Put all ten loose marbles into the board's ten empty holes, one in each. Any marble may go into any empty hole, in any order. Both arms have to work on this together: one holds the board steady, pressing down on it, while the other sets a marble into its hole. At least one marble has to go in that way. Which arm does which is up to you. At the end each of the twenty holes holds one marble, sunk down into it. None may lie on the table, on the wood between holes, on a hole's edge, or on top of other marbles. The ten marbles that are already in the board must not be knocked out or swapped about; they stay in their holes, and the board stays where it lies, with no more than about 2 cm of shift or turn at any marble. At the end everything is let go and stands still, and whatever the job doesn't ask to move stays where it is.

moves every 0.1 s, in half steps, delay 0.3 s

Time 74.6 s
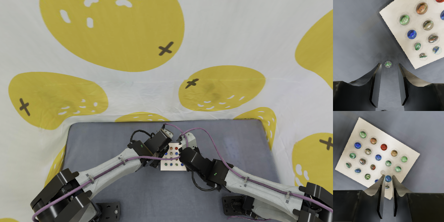C566 R522703288466577554587503549013 L488707285517596523584498446030

R508504500496506500490
R506504498
R506504496
R506504496
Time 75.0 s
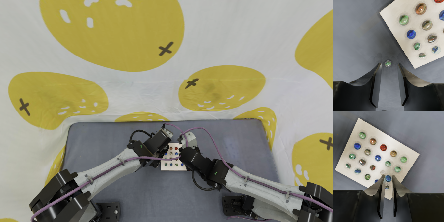C566 R522703288466577554588504548013 L488707285518595524584498446030

R506502496
R506502496
R506502496
hold
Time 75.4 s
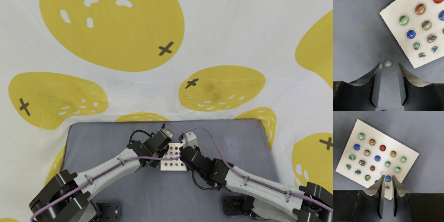C566 R522703288467577554588505547013 L488707285518595524584498446030

hold
hold
hold
hold
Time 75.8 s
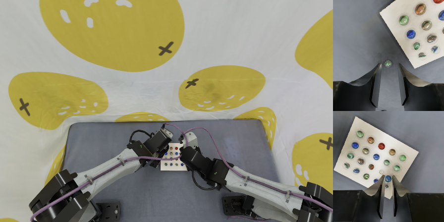C566 R523703288468578553588505547013 L488707285518595524584498446030

R502504500500500498490 L498504498500500502500
R504510500 L494508496498500504500
R508516498498500494490 L492512496
R510522499496500492490 L492518494496500506500
R508524500496500492490 L490520493494500506500
R506524500496500492490 L490524491494500508500
R504518500498500494490 L490524491494500508500
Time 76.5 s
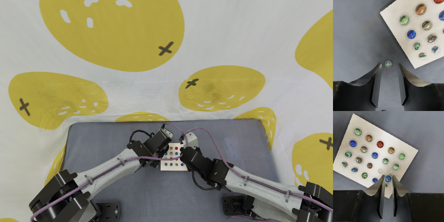C566 R524705287469579553588503546013 L488707285517595524584498446030

R500512500 L492526492494500508500
R500506502 L492526492494500508500
R498506502 L492526492494500508500
R498504502 L492526492494500508500
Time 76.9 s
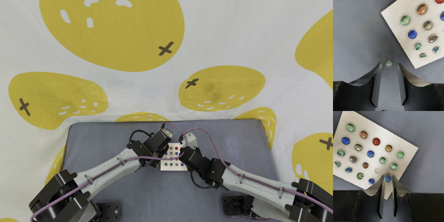C566 R525707287472581551589501546013 L488707285517595524585498447030

R498504502 L492526492494500508500
R498504502 L494522492494500506500
R498504502 L496512494
L498504496
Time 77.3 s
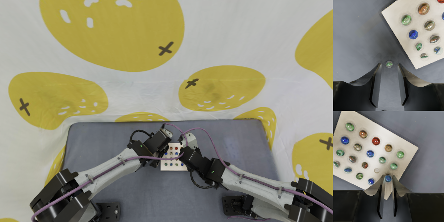C566 R525708287472581551589501546013 L487708285515596523585499447030

R496498504
R496496504
R496496504
R498498504
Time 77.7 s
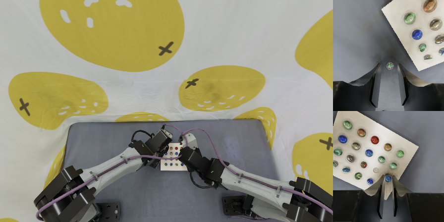C566 R525709287473582551589501546013 L487710285514597522585500447030

R498498502
hold
hold
hold
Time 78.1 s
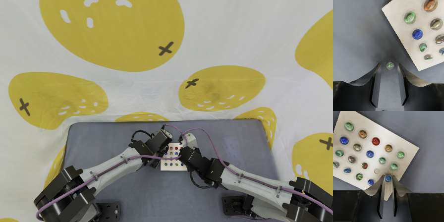C566 R525708287472581551589501546013 L486710285514597522585500447030

R502500502500500498514 L500500498500500500477
R502500502500500498506 L500500498500502500477
L500500500500502500487
hold
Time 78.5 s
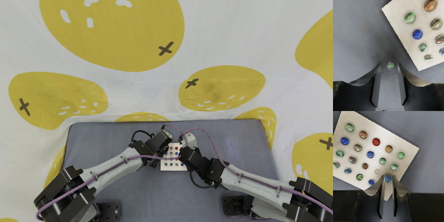C566 R525708287472581551589501546013 L486710284514597522585500447025

hold
hold
hold
R500486500502500504500
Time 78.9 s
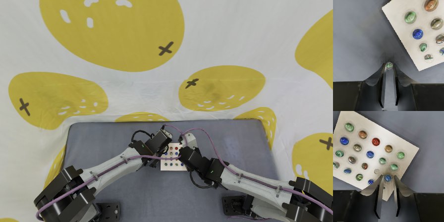C566 R525708287473581551589501546019 L486710284514597522585500447012

R500474500506500508500
R502452500507500510500 L502488500502500496490
R504432500507500512500 L502474500506500494490
R540424502502500506500 L502454500508500492490
R572424504494500498500 L504432500511500489490
R602432508484500491512 L526424503509510490490
R610440502477494487512 L546426503506520494490
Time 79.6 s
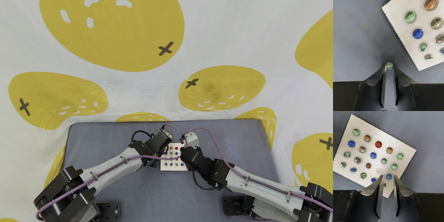C566 R526701288469578554589504546019 L486709284514596522585500447012

R617456492471490484508 L568440506504534498490
R617464482467486484500 L578454504504546500490
R615466478467484486500 L576478498500554504490
R609464478466480490500 L572488494498556506490
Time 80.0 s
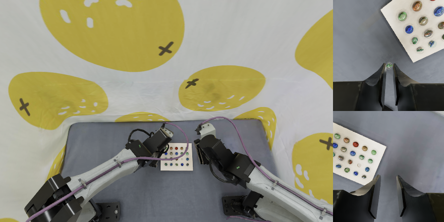C566 R541692293476580554592502539030 L489701285518595525583499444012

R597466477468480492500 L576488496500558504490
R585468477470478494500 L582486497500560502490
R557478475474478497500 L584490499500560500490
R535488474476480501500 L584496497500560500490
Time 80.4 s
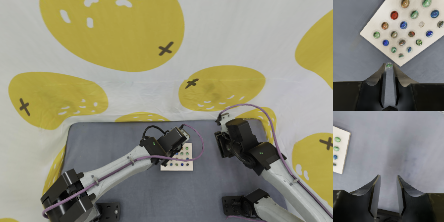C566 R565686296487590543594497535030 L502698286522595520565501424012

R509492474484482505500 L578504496498556500490
R497492478490486507500 L578510494498552500490
R489490483494490508500 L560518493498538500490
R487488487495492510500 L544526492498528500490
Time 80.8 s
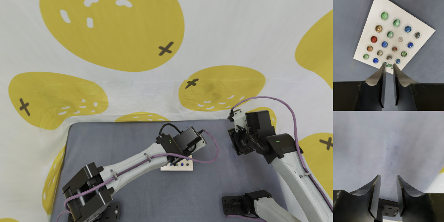C566 R575684296491593534592495539030 L513698287526596515545502411012

R487488489495494510500 L526520493498518498490
R485488489495494510500 L524512499498512496490
R486490491498496508500 L524500499500508494490
R492496492498498506500 L524496501500506492490
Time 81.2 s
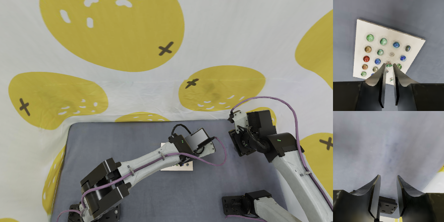C566 R576684294490594532591496542030 L519704286524597508528501404012

R496498494 L524494501500506492490
R498498498 L524494501500506492490
L524494501500506492490
R500496502 L524494501500506492490
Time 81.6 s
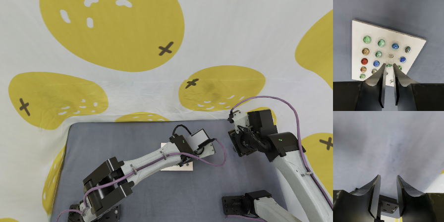C566 R574684294486594530590499544030 L519705286524597508527501404012

R500496502 L522494503500504494490
R500496502 L518496503
L512496501
L504498498
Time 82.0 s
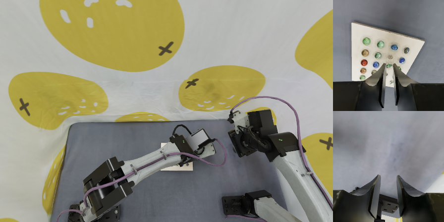C566 R574684293485594529590500544030 L520705286525596507526500403012

hold
hold
hold
hold
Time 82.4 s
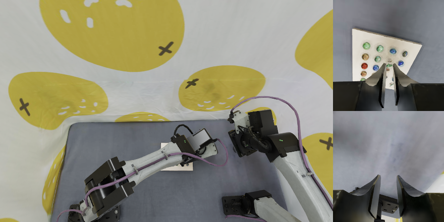C566 R574683293485594530590500544030 L522704286527596507525500403012

L498506500
L496512498500500504490
L496516496
L492524496498500506490
L494522496498500506490
L492520498498500506490
L494514498
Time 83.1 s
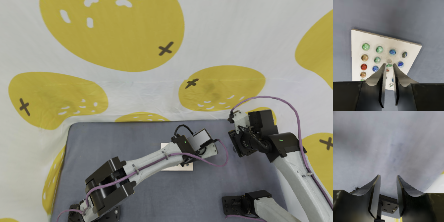C566 R574683293485594530590500544030 L522706285527596506524500403012

L494506500
L496504500
L496502500
L496502500
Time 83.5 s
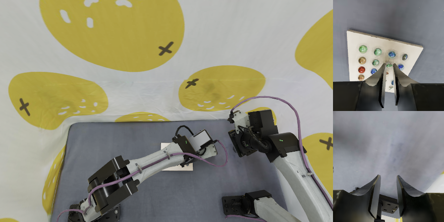C566 R574683293485594530590500544030 L522708285525597505524499403012

L496502500
L496502500
L496502500
L496502500
L496502500
hold
hold
hold
hold
L498500500500500500514
L498500500500500500506
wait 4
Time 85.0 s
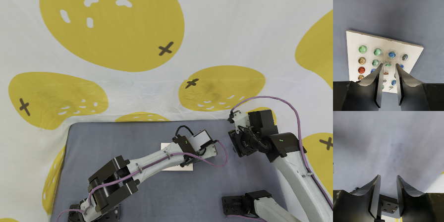C566 R574683293485594530590500544030 L522708285525597505524499403020

hold
L498488500502500498500
L498476500502500496500
L494456500504500494500
L492434500504498492500
L460416504504490492500
L428404506504480492500
L393412510504466494512
L371426517502452496512
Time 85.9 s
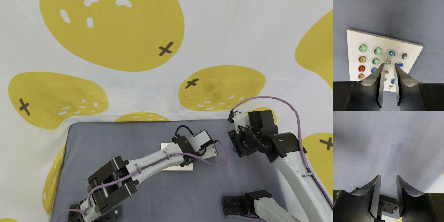C566 R574683293485594530590500544030 L521706285525597505524499403018

L365444517500444496508
L365454513500440496500
L367456511500440496500
L369456511502440496500
